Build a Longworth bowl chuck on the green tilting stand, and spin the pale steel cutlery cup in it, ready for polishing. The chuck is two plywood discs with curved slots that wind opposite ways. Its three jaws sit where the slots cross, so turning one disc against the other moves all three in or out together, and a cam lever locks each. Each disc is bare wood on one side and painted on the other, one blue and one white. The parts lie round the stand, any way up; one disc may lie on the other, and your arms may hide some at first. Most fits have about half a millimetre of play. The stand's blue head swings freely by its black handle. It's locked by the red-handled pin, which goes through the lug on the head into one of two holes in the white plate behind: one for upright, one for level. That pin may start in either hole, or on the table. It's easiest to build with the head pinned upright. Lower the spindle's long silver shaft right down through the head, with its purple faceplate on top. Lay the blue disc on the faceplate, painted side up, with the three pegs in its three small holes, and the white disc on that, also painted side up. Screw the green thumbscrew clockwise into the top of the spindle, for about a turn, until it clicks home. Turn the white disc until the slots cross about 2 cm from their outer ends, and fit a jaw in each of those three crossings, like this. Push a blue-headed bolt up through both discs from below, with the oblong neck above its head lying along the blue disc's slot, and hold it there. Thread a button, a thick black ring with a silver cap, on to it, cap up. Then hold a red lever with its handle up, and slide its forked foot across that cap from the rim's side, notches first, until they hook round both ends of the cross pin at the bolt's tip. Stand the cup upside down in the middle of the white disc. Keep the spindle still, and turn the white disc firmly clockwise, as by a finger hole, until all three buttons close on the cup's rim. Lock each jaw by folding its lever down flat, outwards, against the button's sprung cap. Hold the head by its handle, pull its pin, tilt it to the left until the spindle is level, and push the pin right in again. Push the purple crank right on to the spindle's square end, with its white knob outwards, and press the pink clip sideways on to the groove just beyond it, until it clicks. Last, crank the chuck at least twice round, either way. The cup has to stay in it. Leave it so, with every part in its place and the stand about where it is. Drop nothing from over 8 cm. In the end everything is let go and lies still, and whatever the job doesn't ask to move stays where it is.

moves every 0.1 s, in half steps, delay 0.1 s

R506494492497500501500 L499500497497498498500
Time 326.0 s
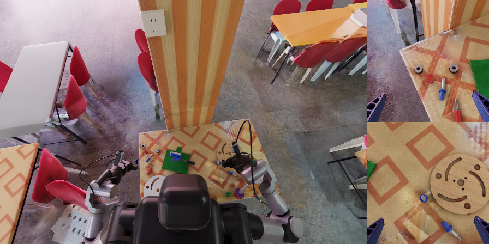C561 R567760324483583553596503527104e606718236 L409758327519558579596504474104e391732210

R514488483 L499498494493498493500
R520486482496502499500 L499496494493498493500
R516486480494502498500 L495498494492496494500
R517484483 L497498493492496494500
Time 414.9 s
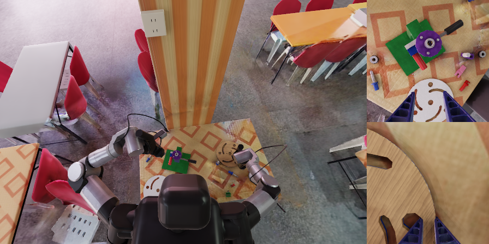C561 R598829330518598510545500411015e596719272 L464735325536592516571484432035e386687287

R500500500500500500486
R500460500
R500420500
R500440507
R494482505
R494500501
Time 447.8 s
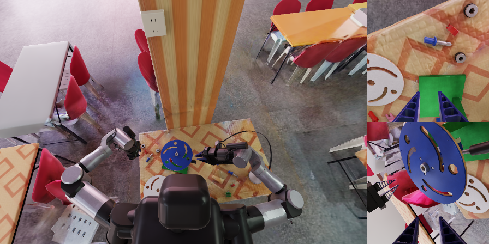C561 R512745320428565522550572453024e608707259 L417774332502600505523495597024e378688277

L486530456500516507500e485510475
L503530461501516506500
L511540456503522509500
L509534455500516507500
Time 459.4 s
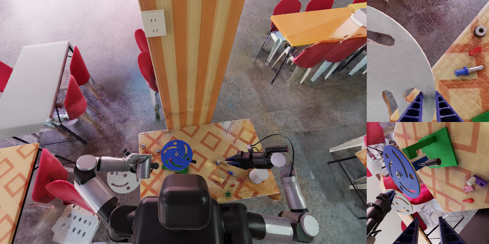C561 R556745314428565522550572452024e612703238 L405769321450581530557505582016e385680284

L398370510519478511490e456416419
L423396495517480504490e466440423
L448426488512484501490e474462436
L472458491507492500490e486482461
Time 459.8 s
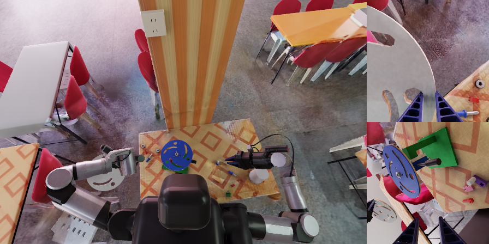C561 R556745314428565522550572452024e612703238 L387747321442575531544497590016e378666270

L490484498e496494485
L497498501
hold
hold
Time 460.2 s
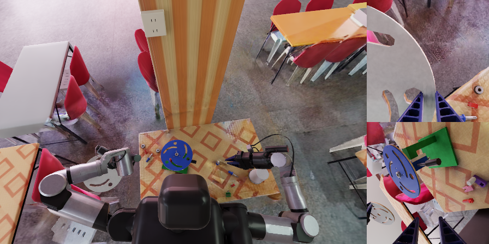C561 R556745314428565522550572452024e612703238 L386745320442575531543496590016e377664267

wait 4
L505498506499502502490e503500507
L518494520496508502490e509500518
L539490539493518503490e519500533
L561486557491528503490e529500547
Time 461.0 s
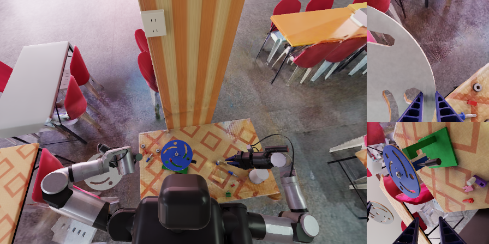C561 R556745314428565522550572452024e612703238 L390744324443575533550500587016e379664271

L585482566489534502490e541500560
L609478571486540500490e553502568
L635478569483546500490e564506573
L655478561481550499490e577508575
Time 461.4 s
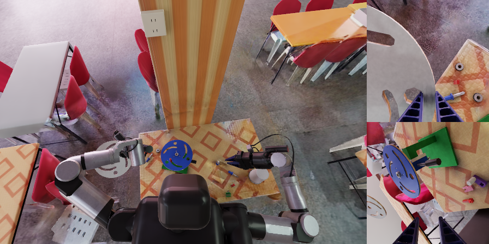C561 R556745314428565522550572452024e612703238 L413741338453579540574510566016e390665285

L675482546479556495490e585510571
L686482527477558494490e592514564
L694482505476558493490e598516558
L691484484475558490490e599516547
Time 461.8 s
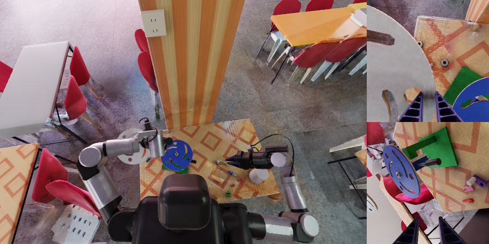C561 R556745314428565522550572452024e612703238 L452738344474588541595517525016e409668298

L685484465476558488490e597518536
L672484449476554488490e594518526
L651486439475550490490e587518519
L627486440478544490490e575516511
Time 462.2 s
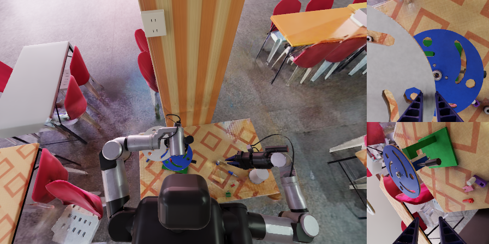C561 R556745314428565522550572452024e612703238 L489736333496595530598510480016e428671305

L600486443482536490490e560514505
L572488455487526494490e545510502
L541494472491514496490e526506501
L514496490497504498490e507502500
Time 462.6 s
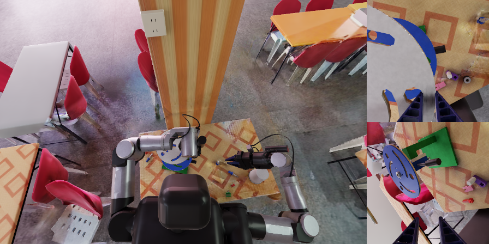C561 R556745314428565522550572452024e612703238 L505734324506598519592503460016e438674306

hold
hold
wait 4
L500530500
L500560500
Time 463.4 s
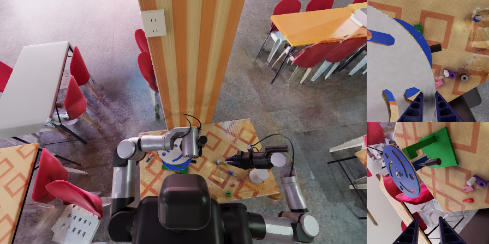C561 R556745314428565522550572452024e612703238 L505735324507598520592502460016e439675306

L498552496
L499552497e494504501
L502564501e494508501
L493550500
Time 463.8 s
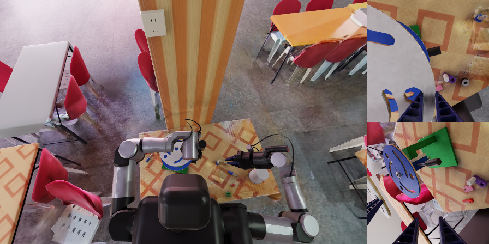C561 R556745314428565522550572452024e612703238 L505748324507598520592502460016e438679307

L497548498
L501552498
L498554496
L498530499
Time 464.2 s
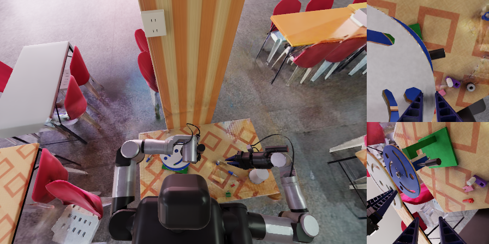C561 R556745314428565522550572452024e612703238 L505758324506598520592502460016e438683307

L498524499
L500526500
L499528497
L498522499
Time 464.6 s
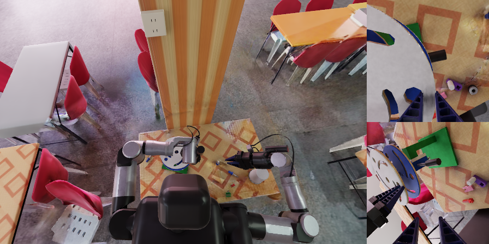C561 R556745314428565522550572452024e612703238 L505762324506598520592502460016e438686307

L500518500
L500514500
L500512500
L500512500
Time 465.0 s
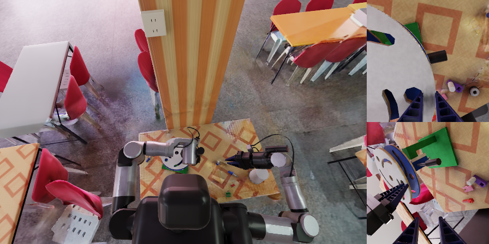C561 R556745314428565522550572452024e612703238 L505765324506598520592502460016e438688307

L500514500
L500512500
L497508501
L499504502
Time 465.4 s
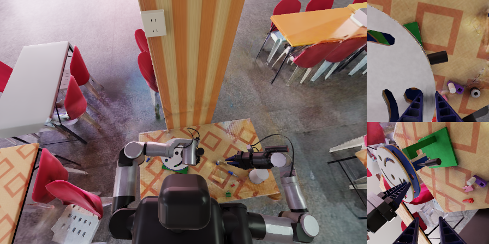C561 R556745314428565522550572452024e612703238 L505767323506598520592502460016e438688307

hold
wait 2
L498506499
L498510499499500502490
L498512499499500504490
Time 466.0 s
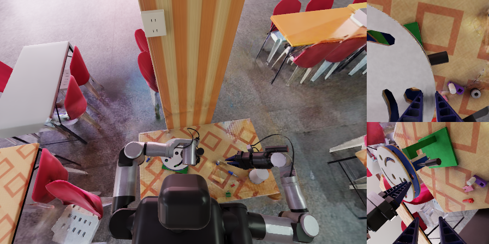C561 R556745314428565522550572452024e612703238 L505768323506598519592503460016e438689307

L498508499
L497504501
hold
hold
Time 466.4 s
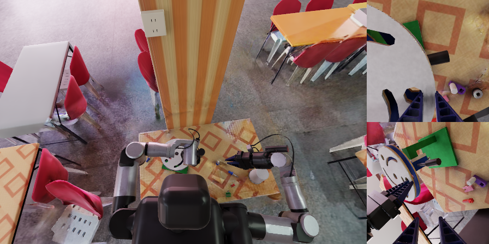C561 R556745314427565522550572452024e612703238 L505769323505598519592504460016e439690307

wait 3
L500506500
L500510500
L501512498
L501510498
L500512500
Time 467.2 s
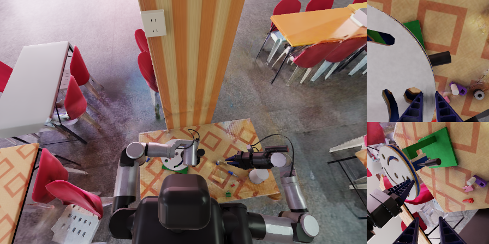C561 R556745314427565522550572452024e612703238 L504771323504598519592504460016e439690307

L500506500
L503502499
hold
hold
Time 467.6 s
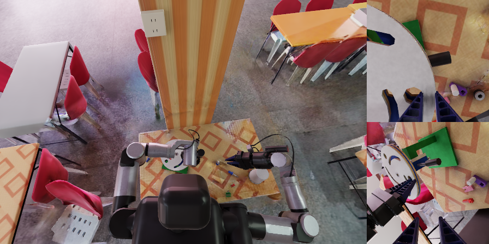C561 R556745314427565522550572452024e612703238 L504772323504598519592504460016e439691307

hold
R505510496498500496530 L500500500500500500514
R511520491494502491530 L500500500500500500508
R514524487491502489517 L500500500500500500505
R514524487490502490500
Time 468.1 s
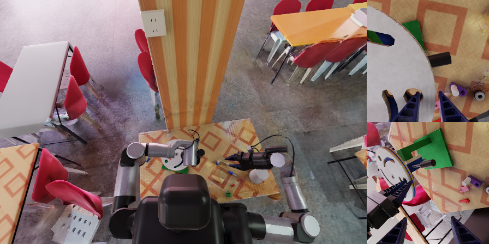C561 R558748312431569520553568449053e613702238 L504772323504598519592504460024e439691307

R514524487490502490500
R512520489491502492500
R511520488494502491500 L497490498
R512524486494502491500 L495480497
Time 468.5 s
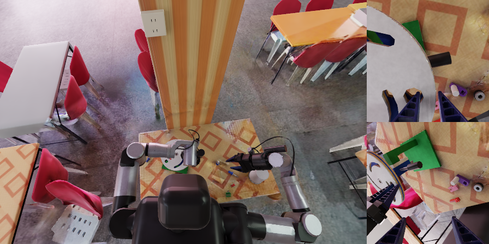C561 R561752310436575517556561445053e613700238 L504772323504598519592504460024e439690307

R512524486491502492500 L495474497
R514524487491502492500 L496474495
R514524487492502490500 L496474495
R514524487492502490500 L496474495
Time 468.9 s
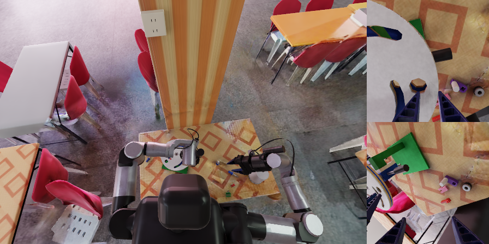C561 R564757307441579514559555441053e614698237 L503767323504598519592504460024e437688307

R510518490495500494500 L496480495
R511518488495500494500 L490484498498500499500
R513522485494502491500 L483484500
R513524485492502490500 L480482501498500499500
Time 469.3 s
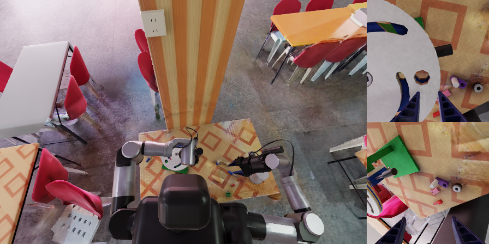C561 R566762304446583510562548438053e614697237 L500763322504598519592503461024e434686307

R513522485492500490500 L481484499
R513522485492500490500 L481484499497502501500
R513522485494502491500 L480484498
R512520486493502493500 L481484499
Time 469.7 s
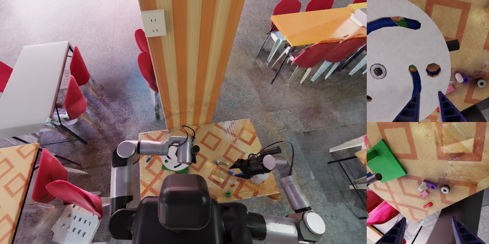C561 R569766302451587507564541435053e614695238 L496760322504598517592503460024e431684307

R513520485493500493500 L480486501498500499514
R516520484494500491500 L476488503497500498514
R515520481492500490500 L473490503497500498508
R514520483492500490500 L474492502
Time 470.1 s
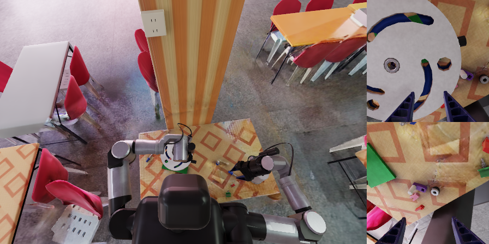C561 R572770298456590503566534433053e614694238 L491758323505599516592502460037e426683306

R514520483494500491500 L474490502
R514520483494500491500 L474490502497502498500
R514520483494502491500 L474490502
R508512491497500493500 L484494501
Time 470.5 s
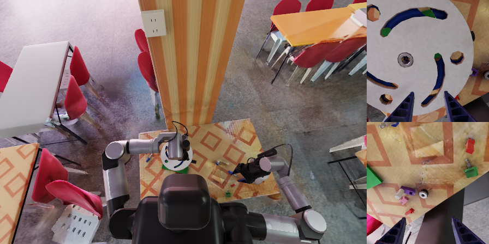C561 R575774295462593499568527431053e614693238 L486756324506599514591501459037e420682305

R508512488496500495500 L486496500
R513514485496500492500 L479496502497500501500
R517518483494500491500 L473496503496500499500
R515518481494500491500 L472496505
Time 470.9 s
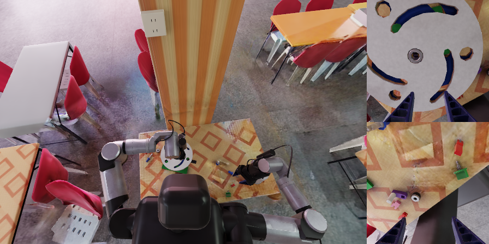C561 R577776292467594496569522431053e614692238 L482755324506599513591500459037e416682304

R515518481495500489500 L472496505
R515516481495500489500 L476496503497502498500
R516516480494500491500 L476496503
R509510487496500495500 L483496503
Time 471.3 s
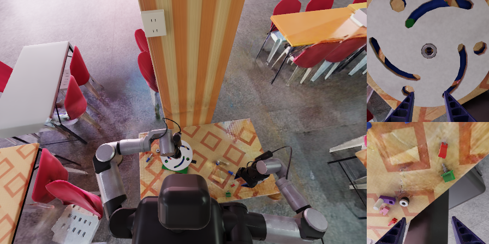C561 R580780289473596493570514430053e615691238 L476755326506599511591499459037e411681302

R509510487495500494500 L484498501
R516514484494498491500 L479500502497500498500
R517516483495498489500 L472500505
R516514480495500489500 L473500508
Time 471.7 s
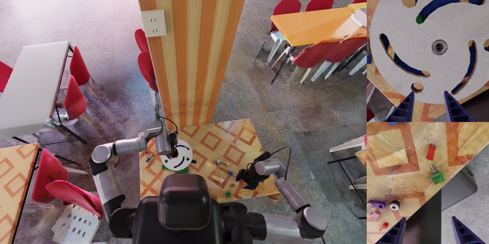C561 R583783286479597489571508430053e615691238 L471755326507599510591498459037e407681301

R516514480494498491500 L474500506497500498500
R516516480494498491500e499506497 L475500505
R517514483495500489500 L474500506
R514514480497500491500 L474502506498500499500
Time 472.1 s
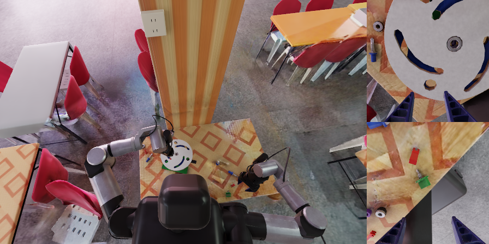C561 R587786282486598486572500430053e615691238 L465755328507599509591497459037e403681299

R516512480496498492500 L475506505
R518512478494498491500 L474506506497500498500
R519512479495498489500 L474506506
R518512481495498489500 L473506508
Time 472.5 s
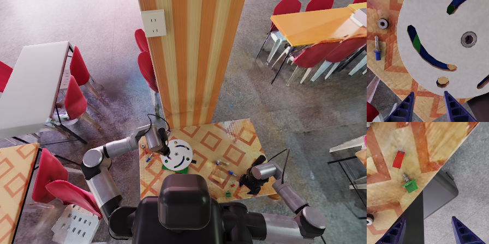C561 R590788278492598482572493431053e615691238 L460756329508599507591495458037e399682296

R516512480495498489500 L474506506498500499500
R515512481495498489500 L474506506
R518510481495498489500 L475508507498500499500
R517510483497496491500 L475510507
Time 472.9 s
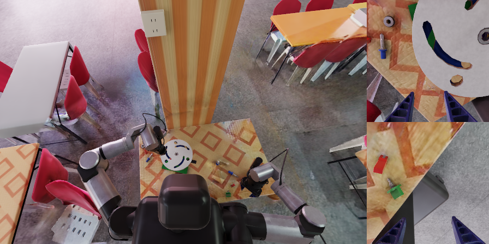C561 R594791274500598479572485432053e615691238 L454758330508600506590495457037e396682294

R518510481497496491500 L477512506497498498500
R518508478495498489500 L475512505
R518508481495498489500 L474512506
R517510483497496491500 L474512506
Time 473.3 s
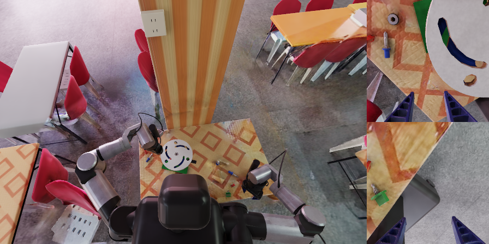C561 R598793270508597476572478434053e615691238 L449760332509599504591493458037e393683292

R517510483497498491500 L474514506
R515508481497498491500 L477516506498500499500
R516508484497496491500 L477518506
R517506483497496491500 L477518506
